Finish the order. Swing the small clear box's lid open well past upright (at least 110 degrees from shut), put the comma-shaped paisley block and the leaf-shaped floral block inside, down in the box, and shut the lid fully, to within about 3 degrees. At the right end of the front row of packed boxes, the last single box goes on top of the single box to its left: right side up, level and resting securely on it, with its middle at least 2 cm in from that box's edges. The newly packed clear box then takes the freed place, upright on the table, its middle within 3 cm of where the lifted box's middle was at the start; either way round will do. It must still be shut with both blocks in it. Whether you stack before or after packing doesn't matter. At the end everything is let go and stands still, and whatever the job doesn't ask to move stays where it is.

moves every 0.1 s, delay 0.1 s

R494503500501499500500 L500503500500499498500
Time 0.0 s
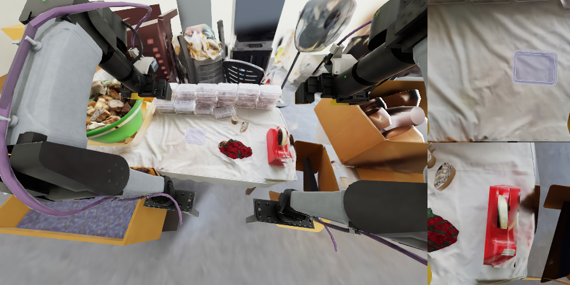C554 R575564332504587549600500492093 L440564347504588548599501490093

R488505501 L500506501500498496500
R475510500504498500494 L501513502500496492493
R466511499507498500494 L501517504501494488493
R473506498507500500500 L502511503503495488500
R475504501508501500493 L504509505504495487493
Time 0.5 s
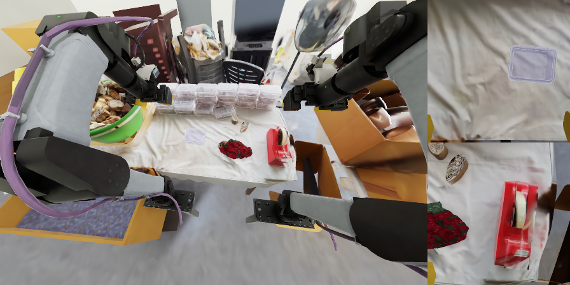C554 R565570331499587549600502498088 L440571347508589544600495493087

R474506506509502500493 L505509506505494486493
R467514505508501500500 L505513506505493484500
R477507504508502501500 L504508506504495487500
R479504505509504501494 L505507507505495487493
R477504506510504501494 L506508508505495486493
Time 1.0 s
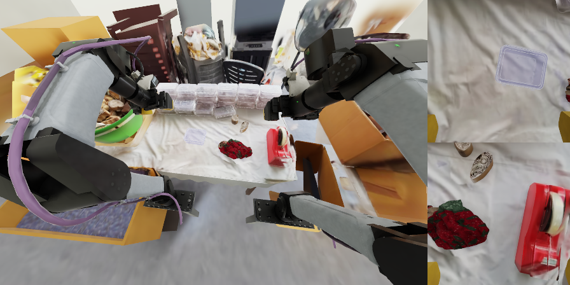C554 R552576331497584554600502503080 L440578348517587545598480501079

R467510505510502501500 L505514507504493484500
R478505505508503501500 L504508506504495487500
R480504507509504501493 L505506508505495487493
R476504508510504501493 L505507508506495486493
R467511506510502501500 L505512507505494484500
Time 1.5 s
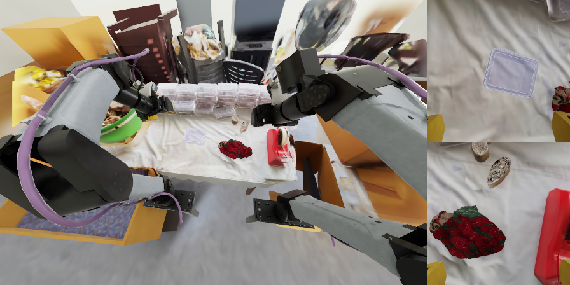C554 R540581331495581559600502506072 L441586349527584547594466508070

R477505505509503501500 L504507506504495487500
R480504508510505502494 L505505508505495487493
R476505509511504502494 L505506509505495486493
R468511508510502502500 L504513508504493483500
R476507507508503502500 L504507507504495487500
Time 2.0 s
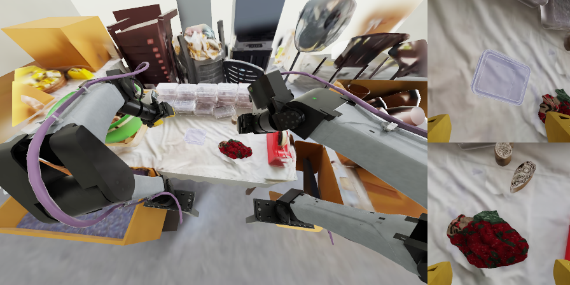C554 R527588331492576564599501511065 L442593350535579550586452515062

R477507510508504502494 L504506508504495487492
R473508510510503502494 L504507510505495486492
R466513508510502501500 L504513509504494483500
R475510507508502501500 L503509507503495486500
R476507509509503502493 L504508509504495486493
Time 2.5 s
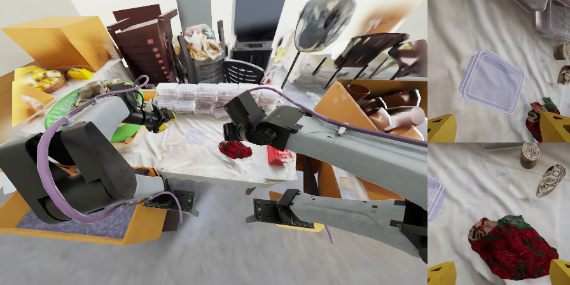C554 R514595331489572568599500515059 L442600351543573553576439522055

R473507509510503503493 L503509511504495485493
R466512509510502502500 L503515510503494483500
R474510507508502502500 L502510509503496487500
R475509508508503502494 L503509509503495487493
R472508508510502503494 L503508511504495486493
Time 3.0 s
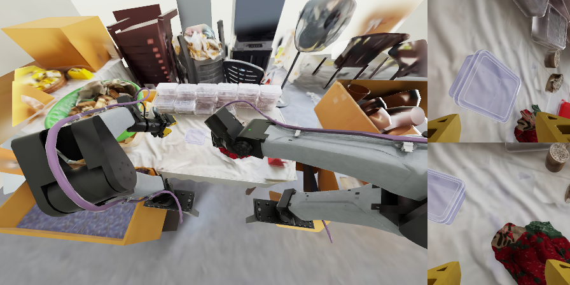C554 R502602332487568572598500518052 L443607353549566557564429527047

R465513507510501503500 L503514510503494483500
R474510506508501502500 L502510509503495486500
R475509508508502503493 L501508510504495486493
R472509508509502503493 L501506512505495486493
R465515507510501503500 L501512512504494484500
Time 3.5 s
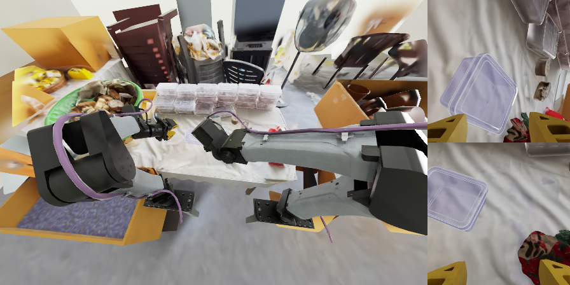C554 R491608333484563576598500520043 L444614355554558561551420531037

R473510506508501502500 L502508509503496487500
R473507508509501504494 L501504510504497488495
R471506509510501504494 L500500511505497489495
R466511509510500504500 L501503509504497489500
R471508507509500503500 L501503506503497491500
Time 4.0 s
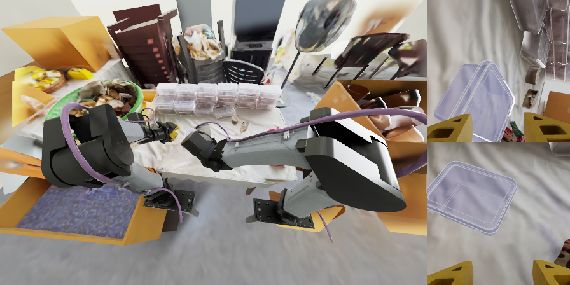C554 R480618333482558579597498523036 L445620357558550564537414534031

R474501509509501504495 L501499506504498493500
R476495510509501505495 L500496506504499495500
R477497509508501504500 L501496504503500495500
R481500507507501502500 L501498503502500496500
R485500506506501501500 L502499501501501496500
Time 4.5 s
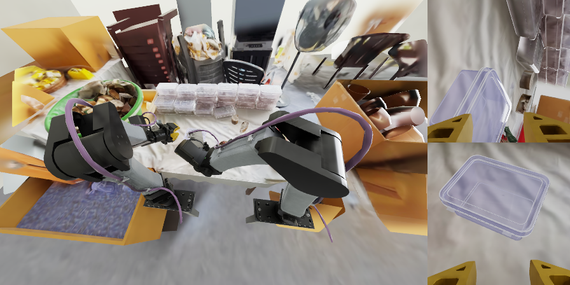C554 R471624334479554582597499526032 L444621359558546567531411534031

R487497506506501502500 L502500500501501496500
R489496506506501502500 L502499500501501496500
R489497505506501501500 L502499500501501497500
R489498505505501501500 L502498499501501497500
R489499505505501501500 L502499499501501497500
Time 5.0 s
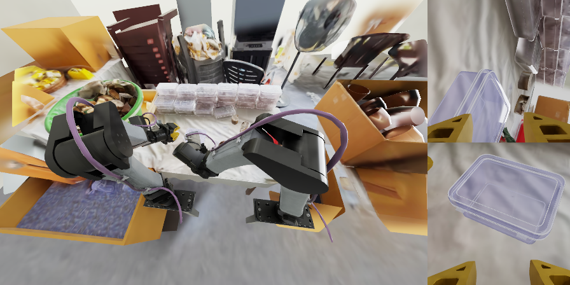C554 R468627335478551583596499527032 L445621359559545568530411533031

R491497505504501501500 L502499499
R494496504504502501500
R495494504504502500500
R496494504504502500500
R496495504503502500500
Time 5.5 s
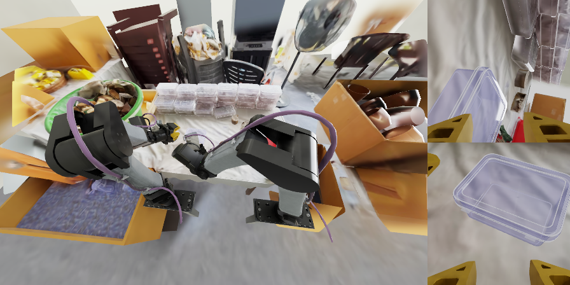C554 R466627335477550584596499527032 L445621359560543567528410532031

R497496503503502500500
R497496502
R499498501
hold
hold
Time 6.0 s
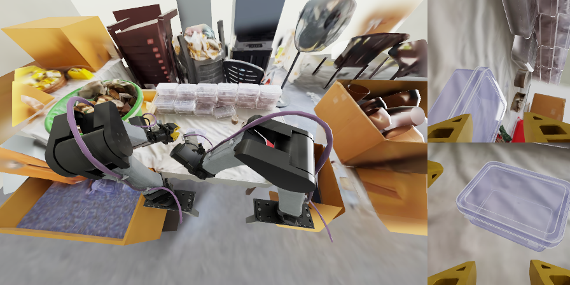C554 R465626336478548585597498525032 L445621359560543567528410532031

hold
hold
hold
R501500500 L501504502
R502500501 L503507505
R505500501500502500500 L506513509
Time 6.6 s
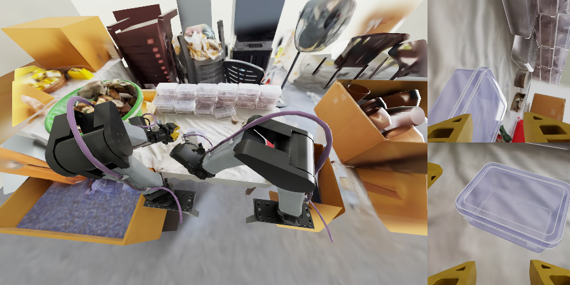C554 R465626336479547585597498525032 L445621359560543567527409532031

R507500501 L507516513
R509500501499504500500 L508517515
R511500501499504500500 L508516517502500503500
R512500501499505500500 L509513515503499503500
R513500501499505500500 L511511513503499503500
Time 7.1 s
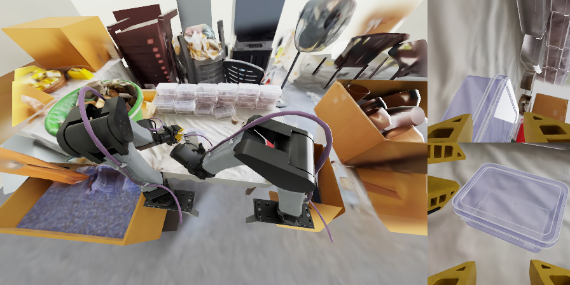C554 R466626336480547586597498524032 L449629362562543565526410534031

R513499501499505500500 L513506509503498503500
R514499500499505500500 L515502507503498503500
R515498500499505500500 L515499505503498502500
R515497500499505500500 L515498504502498502500
R516497500499506500500 L515497503502498502500
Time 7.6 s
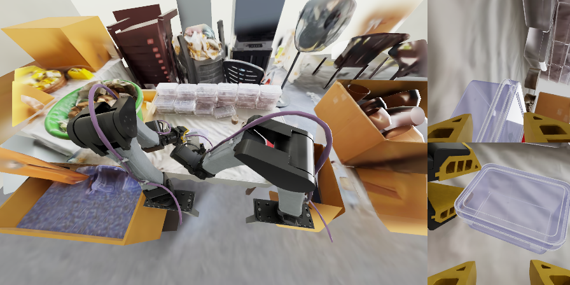C554 R468627336484547587598497520032 L455632363563543565527410533031

R516496500499506501500 L515497502502497502500
R517495501500506501500 L515496502502497502500
R516494501500505501500 L515494503503497502500
R517493500500505501500 L507491506504498502500
R518494500500506501500 L500489507505499502500
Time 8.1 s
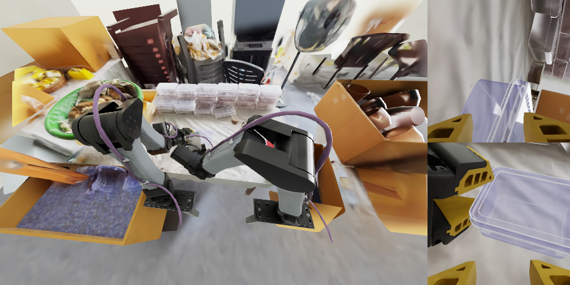C554 R470627337487548587599497516032 L463634360563544564527410535031

R518493500500506501500 L494489503505505502500
R518493500500506501500 L493489499505512502500
R516493500499505501500 L494490499504512502500
R516493500499504501500 L498491497504515502500
R515493500500504501500 L503493491503517502500
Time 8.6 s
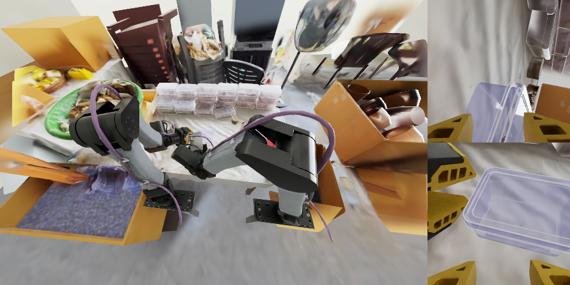C554 R472627337491548587599497512032 L460632361567544561530410532031

R515494500500504500500 L502494490502518501500
R515494500500504500500 L502495491502515501500
R515494500500504500500 L502496489501515500500
R515494500500504501500 L503499487500516500500
R514494500500504501500 L502500490500512500500
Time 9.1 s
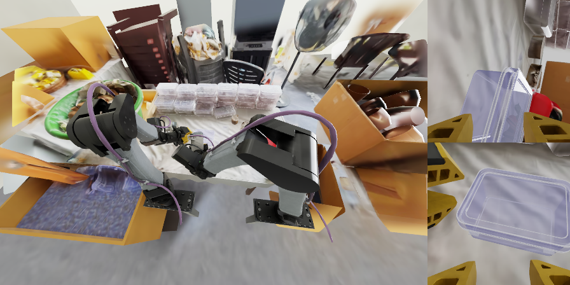C554 R473627337492547588599497510032 L459631359575543550536410524031

R513494500500503501500 L503500492500508499500
R512494500 L505500492499505499500
R512494500 L503499496500504499500
R511493500 L502498498
R509493500 L502498500
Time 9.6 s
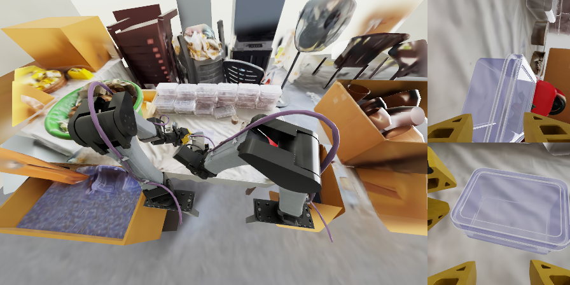C554 R475626337493547588600497509032 L460631356579544544538410522031

R505496500 L501497501
R503501499 L501498501
R502503499
R501503499
hold
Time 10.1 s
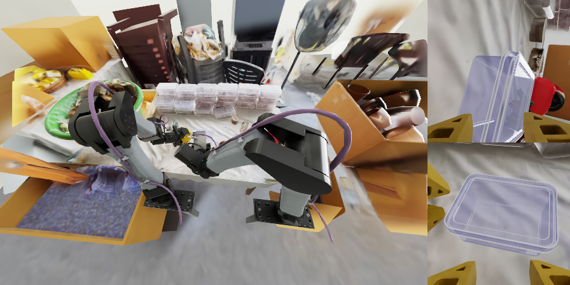C554 R477625337494547588600498507032 L460631356580543542538410521031

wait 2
R501503501499501499500 L504501501
R502505502 L507502502
R503507504500502500500 L510503503
R504509506500503500500 L512504502
R505512507500503500500 L512505500
R505515507500503500500 L510505498
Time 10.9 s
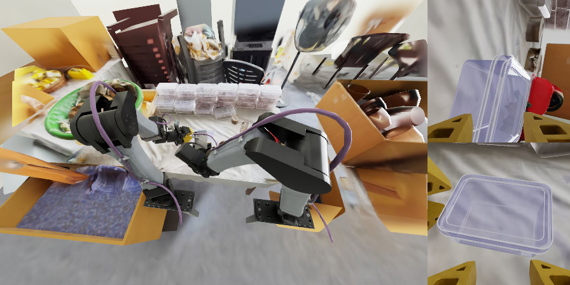C554 R478625338496547588600498505032 L463630357581542542537409519031

R505517506500503499500 L507503498
R504517505500503499500 L505500498498498502500
R501513503 L504496499499498502500
R500510502 L503493499500498502500
R499508502 L503490499500498502500
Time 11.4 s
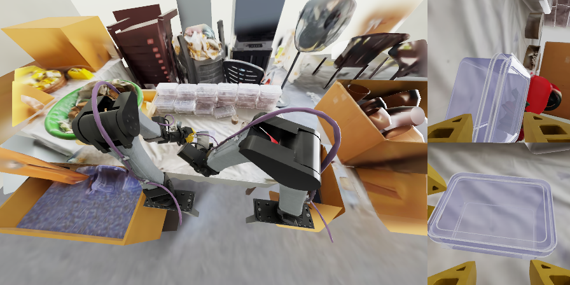C554 R480628339499547588600498502032 L466630357581541541536409520031

R499508501 L503490499500498502500
R499508501 L504490498499498502500
R499508501 L505489499499498502500
R500507505 L505488500499498503500
R501504510 L505488501499498503500
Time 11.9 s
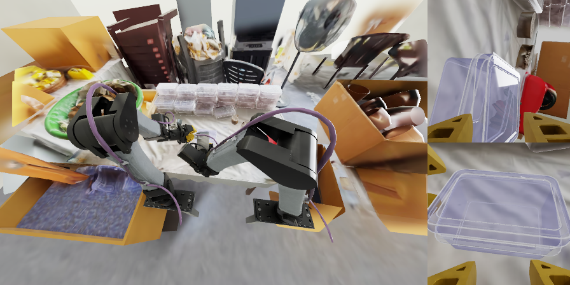C554 R480629340500547588600498501032 L467626357581541541536409520031

R501500515 L503491501499498502500
R499498518 L501493502500497502500
R496493516 L496494504500498502500
R492489514499496501500 L494494506501499503500
R490483512499496501500 L488491515502504503500
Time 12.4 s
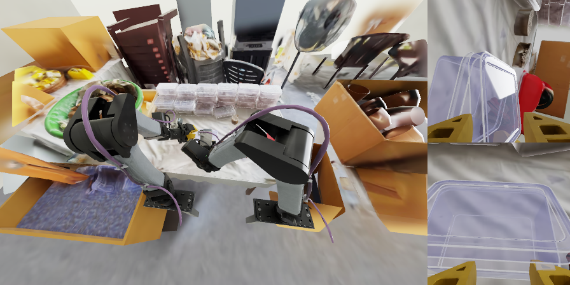C554 R484630345504547588600497497032 L469624357582542540536409522031

R489478512499496502500 L484490523502510503500
R491474515499496501500 L488491530501514502506
R493470518499496501500 L498494526499518501506
R495467521498496502500 L510495520497520500508
R494465522497495503500 L514494518496521499505
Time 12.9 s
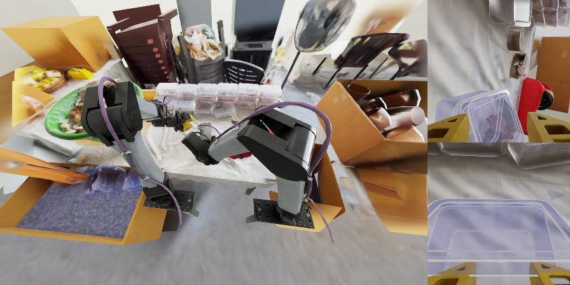C554 R484626351505547588600496496032 L463619372584543532541410512037

R494467524495495503500 L521493517495521499506
R494470524493495502500 L524493515494521499500
R494475524492494502500 L530495508494520499506
R495480524491494501500 L535497503493520499505
R495488514492494500500 L526500493492514499500
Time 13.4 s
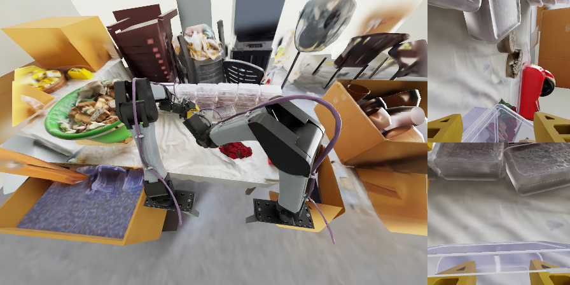C554 R485618363505552586600498495032 L470616387589544511544410498046

R495494515491494500500 L520501487493510499500
R494502515490494499500 L514502483493507500500
R493503513492494499500 L509502489495505500500
R495506513492495499500 L505503494496503500500
R495507509492495499500 L504504494496502500500
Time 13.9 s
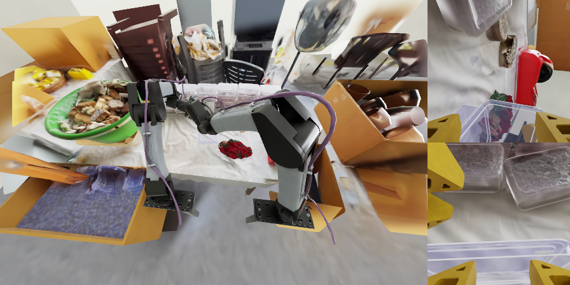C554 R486615371504557582600499496032 L477616386590543499543410495048

R493505511493495500500 L503504493496502500500
R493504510494495500500 L503503494496501500500
R493503506495495501500 L503503495496501500500
R492503505495495501500 L503503496497501500500
R492502505495495501500 L502502497
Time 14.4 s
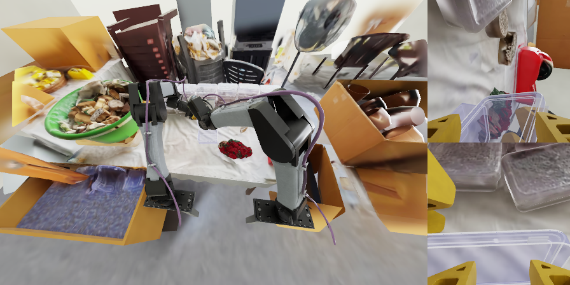C554 R487617375505562579600498496032 L478616385590543497543410497048

R492502507496495501500
R493503508496495501500
R493502505496495500500
R492501503497496501500
R492499501497496501500
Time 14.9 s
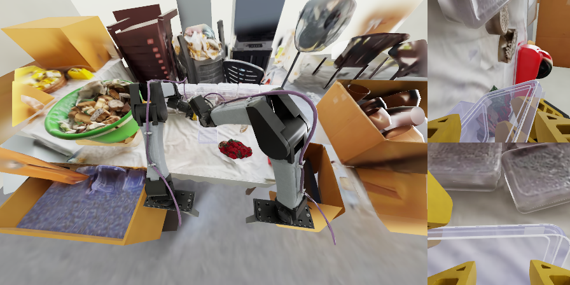C554 R487619377504564577600497497032 L478617384590543495543410498048

R491498500498496501500
R491498500498496501500
R492498500498496501500
R493498500499496501500
R495500499499497500500
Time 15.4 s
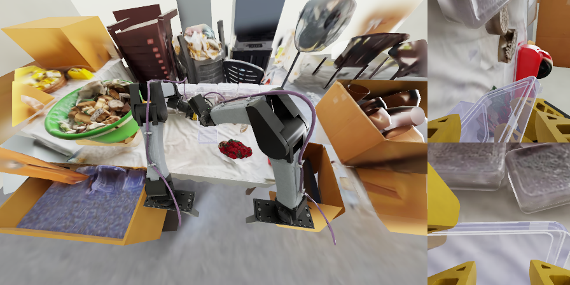C554 R486619377503565576600498498032 L478617384590543495543410498048

R497500499
hold
hold
hold
hold
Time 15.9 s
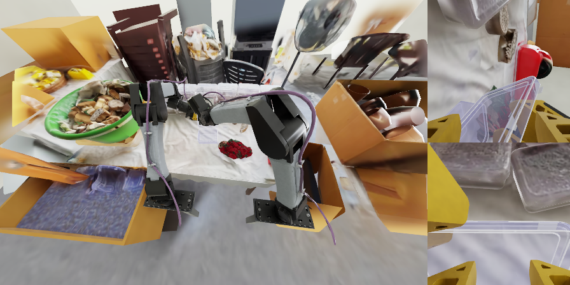C554 R485619377501566575600498501032 L478617384590543495543410498048

R505499495498501501500
R511499490496502501500
R524499484492504501508
R536497479489507502508
R539493480489507503500
R543488486490508504508
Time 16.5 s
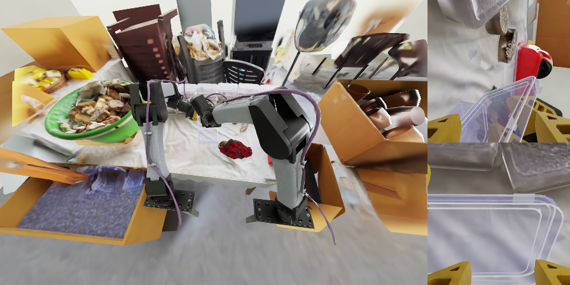C554 R491622373504573569600496498039 L478617384590543495543410498048

R544489490489508504508
R546494491487507504505
R547497497486507503509
R545496503486507503509
R539493508487506504505
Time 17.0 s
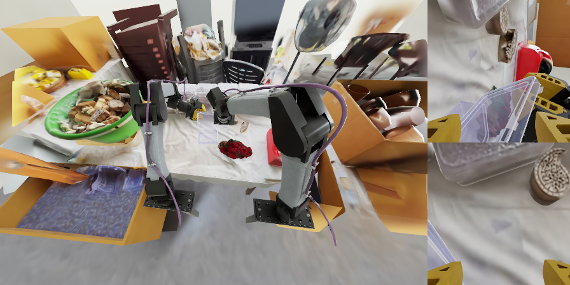C554 R509621373509582556599498488052 L478617384590543495543410498048

R529493514488505504508
R522503512488503502508
R516512507487502500500
R513514502487501499500
R511509501489501500500
